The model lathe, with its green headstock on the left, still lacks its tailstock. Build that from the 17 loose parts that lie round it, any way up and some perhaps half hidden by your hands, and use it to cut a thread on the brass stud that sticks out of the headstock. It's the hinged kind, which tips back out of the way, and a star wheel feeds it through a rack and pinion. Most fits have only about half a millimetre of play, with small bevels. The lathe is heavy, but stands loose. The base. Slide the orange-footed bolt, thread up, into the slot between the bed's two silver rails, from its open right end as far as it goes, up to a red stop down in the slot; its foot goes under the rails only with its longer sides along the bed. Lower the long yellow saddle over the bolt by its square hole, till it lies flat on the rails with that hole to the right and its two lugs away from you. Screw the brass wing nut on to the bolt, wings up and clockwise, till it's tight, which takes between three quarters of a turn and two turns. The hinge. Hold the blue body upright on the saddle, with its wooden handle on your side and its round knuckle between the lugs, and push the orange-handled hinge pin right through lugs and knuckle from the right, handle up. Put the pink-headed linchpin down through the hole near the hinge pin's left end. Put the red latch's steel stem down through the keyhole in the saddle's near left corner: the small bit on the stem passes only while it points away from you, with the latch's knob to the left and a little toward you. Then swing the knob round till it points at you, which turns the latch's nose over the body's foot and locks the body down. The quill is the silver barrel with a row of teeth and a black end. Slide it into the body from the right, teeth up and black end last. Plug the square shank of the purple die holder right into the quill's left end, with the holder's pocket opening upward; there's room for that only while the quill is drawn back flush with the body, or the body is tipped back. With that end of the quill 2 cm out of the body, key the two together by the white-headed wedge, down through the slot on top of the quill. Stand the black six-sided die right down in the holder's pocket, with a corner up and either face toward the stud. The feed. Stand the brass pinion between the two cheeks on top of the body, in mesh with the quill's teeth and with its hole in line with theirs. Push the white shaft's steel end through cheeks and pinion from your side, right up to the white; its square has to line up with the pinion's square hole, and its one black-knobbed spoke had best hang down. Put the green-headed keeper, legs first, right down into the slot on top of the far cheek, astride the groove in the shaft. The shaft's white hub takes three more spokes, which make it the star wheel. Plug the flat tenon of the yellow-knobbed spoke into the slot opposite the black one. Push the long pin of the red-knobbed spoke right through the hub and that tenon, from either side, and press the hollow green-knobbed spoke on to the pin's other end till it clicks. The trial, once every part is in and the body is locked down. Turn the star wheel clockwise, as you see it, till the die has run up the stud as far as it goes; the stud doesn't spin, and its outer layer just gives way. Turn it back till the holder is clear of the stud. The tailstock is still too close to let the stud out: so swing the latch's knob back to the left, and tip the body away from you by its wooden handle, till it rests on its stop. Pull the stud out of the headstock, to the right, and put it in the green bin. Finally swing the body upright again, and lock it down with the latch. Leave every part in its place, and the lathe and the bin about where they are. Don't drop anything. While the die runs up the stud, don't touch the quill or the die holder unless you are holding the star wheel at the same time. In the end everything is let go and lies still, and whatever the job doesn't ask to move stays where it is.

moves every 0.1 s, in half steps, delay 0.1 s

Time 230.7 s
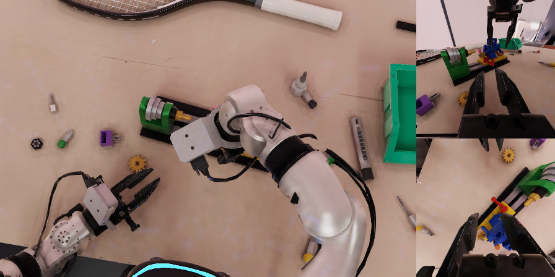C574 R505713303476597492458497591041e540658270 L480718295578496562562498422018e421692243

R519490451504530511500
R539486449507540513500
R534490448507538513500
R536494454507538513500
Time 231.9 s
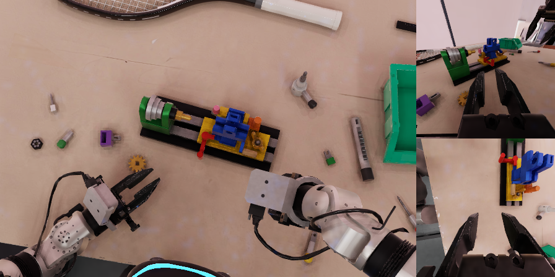C574 R530711285465589529533483593042e570653239 L480718295578496562562498422018e421692243

R545506489509540515500
R547506493509538515500
R550508494507538515500
R552512496507540515500
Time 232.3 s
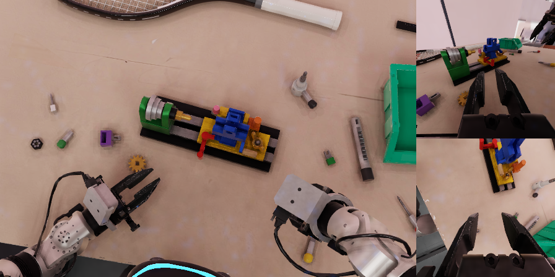C574 R539712283467585541553481582042e572653230 L480718295578496562562498422018e421692243

R553514500507542515500
R556514505507542513500
R558516507507542513500
R563518510507544513500
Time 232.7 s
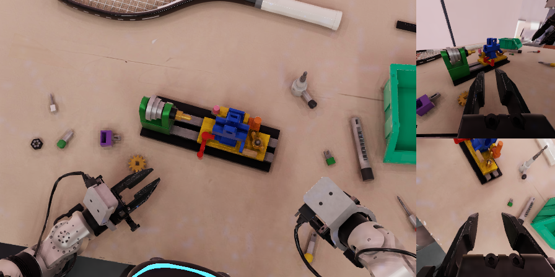C574 R549714284474580553575482564042e572652224 L480718295578496562562498422018e421692243

R566520511509546515500
R567520517509546515500
R569520519509546513500
R566522523506542511500
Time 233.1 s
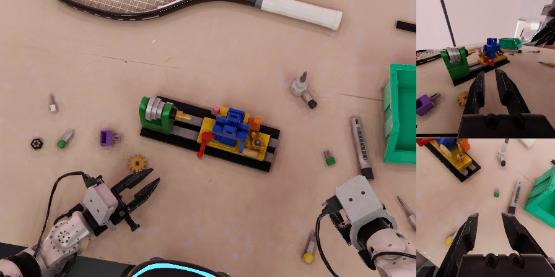C574 R559717286482576562588485544042e572653223 L480718295578496562562498422018e421692243

R557522521506536511500
R549520519504530509500
R533512510503520505500
R524510509501516504500
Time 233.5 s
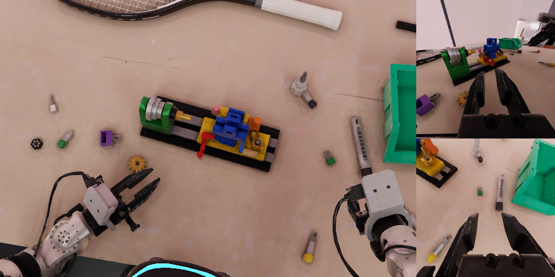C574 R568720291491573568596488525042e572656226 L480718295578496562562498422018e421692243

R520512510501514504500
R519514513501512504500
R518512509501510504500
R518510507501510504500
